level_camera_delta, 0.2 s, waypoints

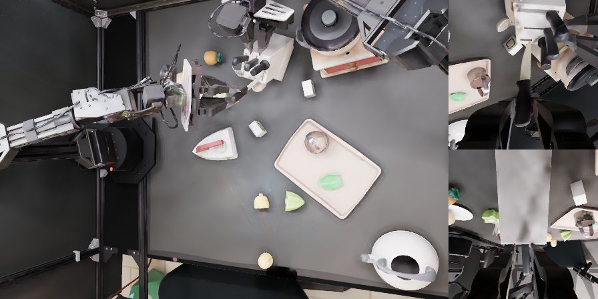R -269 770 217, -30 66 -69, 92 1 -39, 19. L -296 710 110, 70 70 15, 32 -49 81, 17. Camera 915, -41 91 -1, 91 41 0

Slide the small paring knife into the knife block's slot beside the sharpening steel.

R501512501500500497499 L501503503500500500483
